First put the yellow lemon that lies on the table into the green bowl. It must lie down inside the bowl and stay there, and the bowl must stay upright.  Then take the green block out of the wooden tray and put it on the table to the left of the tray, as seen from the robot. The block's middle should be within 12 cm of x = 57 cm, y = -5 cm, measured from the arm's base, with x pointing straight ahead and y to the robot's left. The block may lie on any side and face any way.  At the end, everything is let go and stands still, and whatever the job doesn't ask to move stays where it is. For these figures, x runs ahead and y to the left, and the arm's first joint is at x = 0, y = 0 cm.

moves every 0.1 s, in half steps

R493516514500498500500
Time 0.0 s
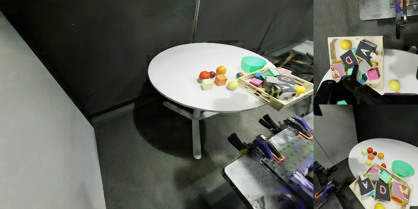C546 R639544360528596497410526466088e645463246

R486534528500496500500
R477554547499488503500
R469570559498480505500
R467570560496474506500
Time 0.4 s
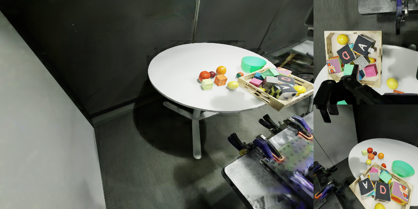C546 R636550365528596499411525461088e644461252

R468572562495468509500
R467572564494464511500
R470566561494466511500
R468566562494464511500
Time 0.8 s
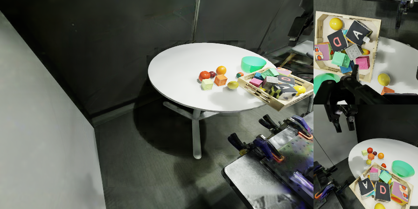C546 R632561373524597500418521447088e642459262

R466568563494462511500
R466562563494464511500
R465564565495464513500
R467566569495462513500
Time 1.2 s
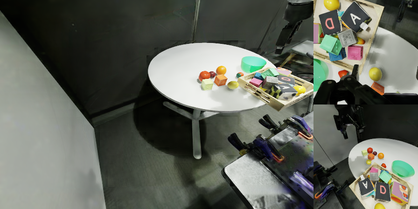C546 R628571381519598502427516433088e640459272

R468562566494464511500
R468566566494464511500
R467570569494462511500
R469566565496464511500
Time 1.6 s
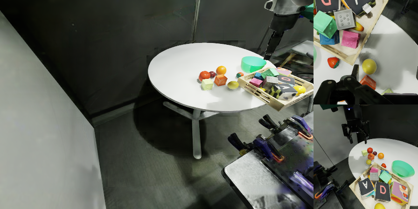C546 R624581388514599502439510421088e637460284

R471572565496464511500
R472574567496462511500
R472570562496464511500
R472574562496464511500
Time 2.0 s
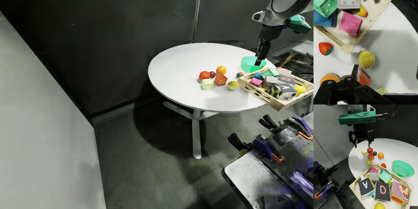C546 R620592395508600502454505412088e633463295

R475578563496462511500
R476576560498464510500
R480578554498468510500
R482572549497472508500
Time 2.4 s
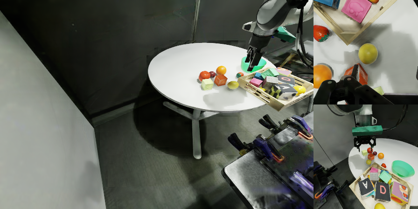C546 R617603401504600500469502405088e629467306

R485564541499476507500
R486554539499480507500
R487542532501484506500
R490534526501490506500
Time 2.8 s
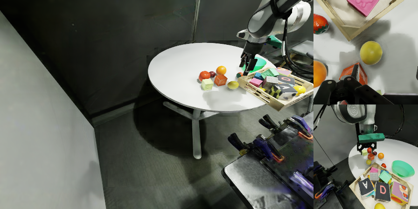C546 R616611404502600499477499403088e627472314

R492526523502492506500
R493522518502494504500
R495520518502496504500
R494520516
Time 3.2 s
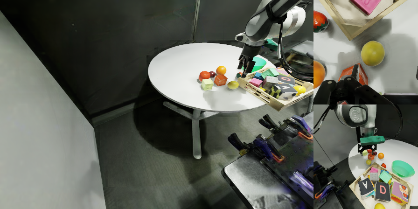C546 R615615405502600499479499402088e626474317

R494520516
R494518516502496504500
R496512515502496504500
R495506513
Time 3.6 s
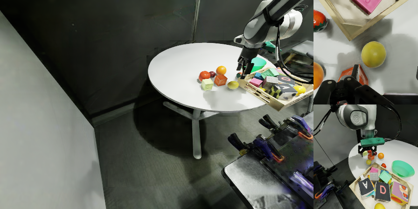C546 R615617405502600499479499402088e626475318

R495502513
R495500513
R495498513
R498500510
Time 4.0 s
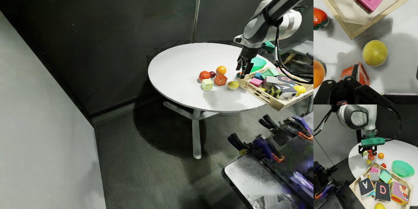C546 R615617407501600499480499402088e626475319

R499500507
hold
hold
hold
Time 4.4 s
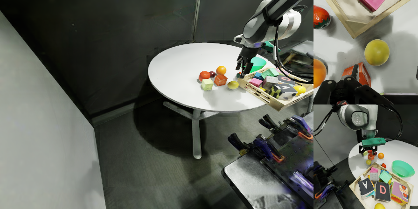C546 R615617407500600500481500402088e626476320

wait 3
R501516502
R502532506
R504558509
R505580511
R503588512
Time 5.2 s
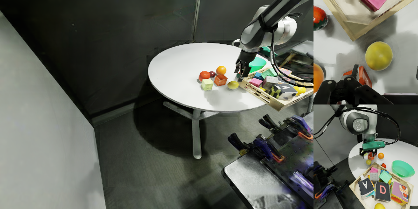C546 R615624408500600500480500402088e625479323

R502584510
R500572511
R500550509
R499538507
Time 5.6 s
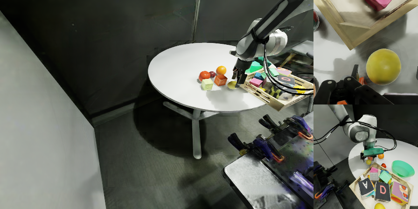C546 R615635408500600499480499402088e624485330

R499528507
R500524504
R500522504
R499522503
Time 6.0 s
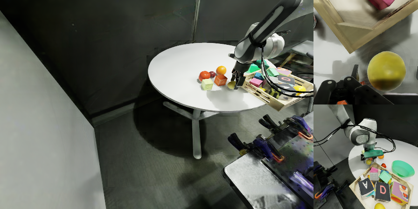C546 R615639409500600499480499402088e624488332

R499516503
R499516503
R499516503
R501516502
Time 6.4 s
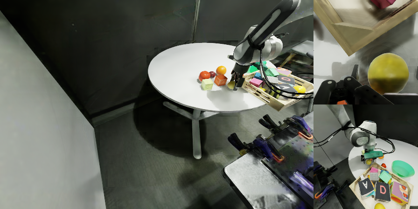C546 R615641409500600499480500402088e624489333

R501512502
R501508502
hold
hold
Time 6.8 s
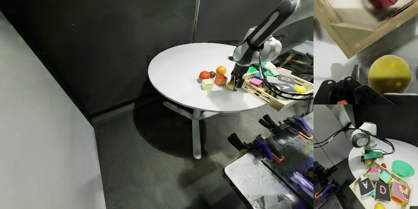C546 R615642409500600499480500402088e624490334

hold
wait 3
R499500498500500500460
R499500498500500500460
R499500498500500500460
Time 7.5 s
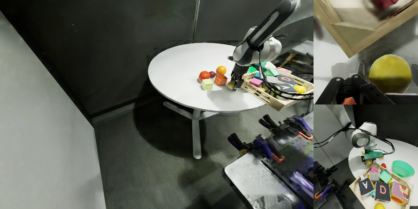C546 R615642409500600499481500402068e624490334

R500500500500500500460
R500500500500500500460
R502500499500500500460
R502500499500500500460
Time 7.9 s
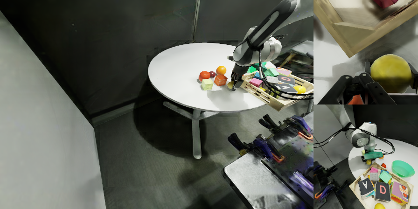C546 R615642409500600500481500402056e624490334

R502500499500500500460
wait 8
R499480498
R499462498
R499426498
R498392496
R507358497498508501490
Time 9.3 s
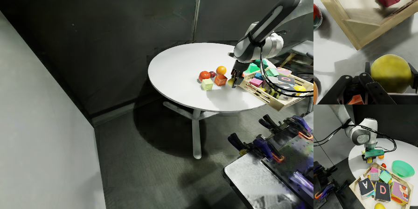C546 R615636411499600501481501402056e625487331

R517338495497514499490
R537334504497528497490
R553342512497538497490
R564374522497540497490
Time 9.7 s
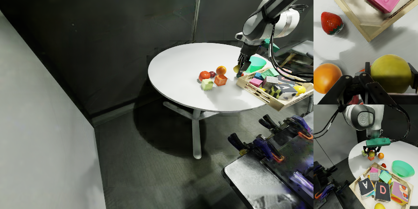C546 R619614415498600502471501404056e628478322

R569404533497540497490
R568430542495538498490
R567452549494536496490
R568464556495536498490
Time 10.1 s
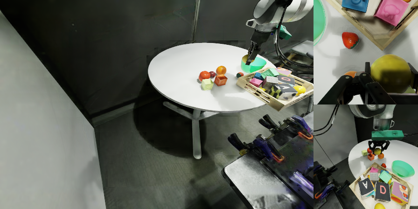C546 R629604421499600502456501410056e631475320

R566474563495536498490
R569486568495536498490
R570494572495536498490
R571500574495536498490
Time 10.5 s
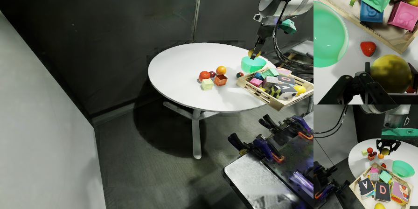C546 R640601430498600502443500418056e634479324

R571502574495536498490
R572502576495536498490
R570502576497536497490
R568506577496534495490
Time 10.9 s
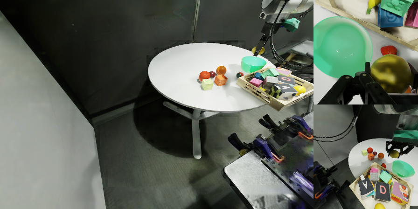C546 R651602440498600502431500427056e637486331

R568512577494534496490
R564516573495532498490
R547514558495524498490
R538520549497518497490
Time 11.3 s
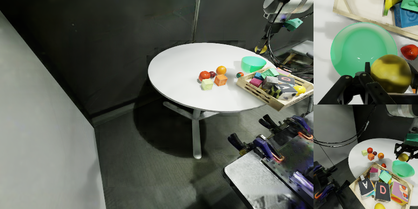C546 R661604448498600502423500436056e640494338

R528522540496514495490
R521524534496512495490
R517522530496510495490
R516516526495510498490
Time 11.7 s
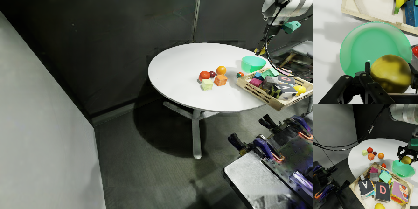C546 R664609452499600502422500438056e642500342

R511514519495508498490
R508510514497508497490
R505512511497506497490
R501512508497506497490
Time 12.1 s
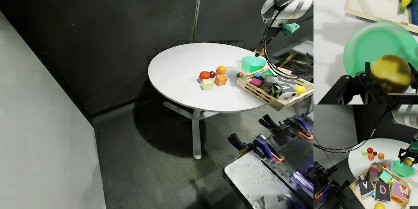C546 R666612454499600501421500439056e643503343

R500512509497506497490
R499508507497506497490
R499502507497506497490
R499496507497506499490
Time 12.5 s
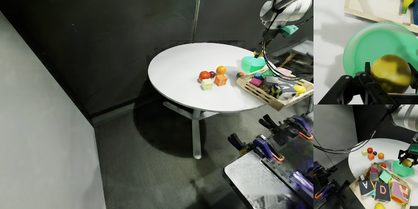C546 R666614454499600501421499438056e643505344

R498492505499506498490
R497492503497506499490
R495492504497506497490
R494494502497506497490
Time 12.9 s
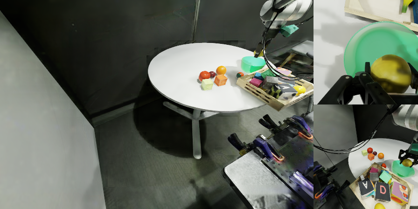C546 R666613455499600500420499440056e643505344

R496496502
hold
hold
R504502498
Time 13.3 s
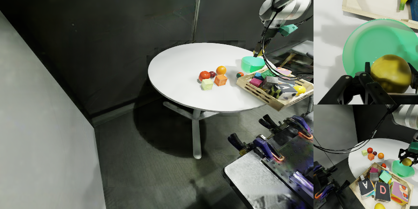C546 R665613455499600500419499441056e643506345

R506500498
R506500498
R506498498
hold
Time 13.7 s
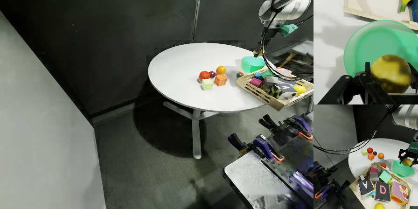C546 R666613455500600499419500441056e642506345

hold
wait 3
R498514501
R496528502
R495552504
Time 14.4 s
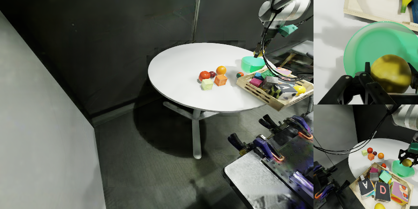C546 R666614454500600499419499441056e642507345

R494572507
R494590511
R496596515
R495578518505500502490
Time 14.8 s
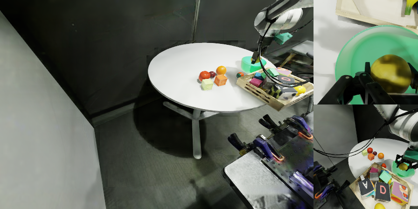C546 R666626453501600497420499441056e642512347

R495566519508500503490
R495554519508500503490
R495546519506502504490
R495538518506502504490
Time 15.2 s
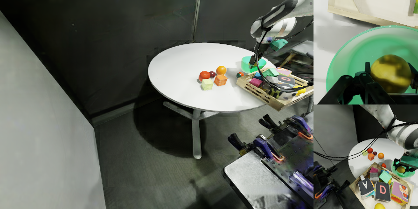C546 R666634453502600497420500440056e642518349

R496532517507502506490
R496530517507502506490
R496526517507502506490
R496526517507502506490
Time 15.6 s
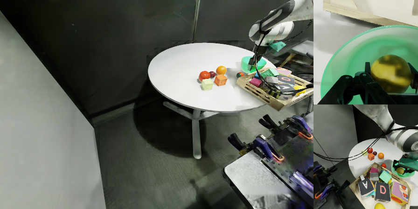C546 R666638453503600497420500440056e642520350

R496524517507502506490
R496522515507502506490
R496522515507502506490
R496516515507502506490
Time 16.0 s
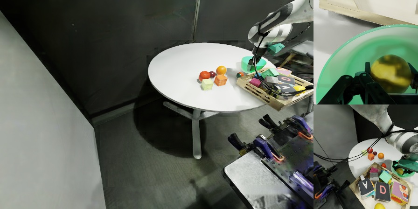C546 R666640454503600497420500440056e642522350

R497512514507502506490
R497508514507502506490
R497506514507502506490
R497506514505502507514
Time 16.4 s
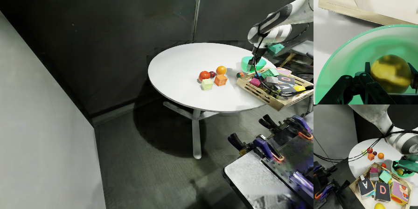C546 R666641454503600497420500440056e642522350

R497506514505502507512
R498506512505502507512
R500506509504502505505
R497504503
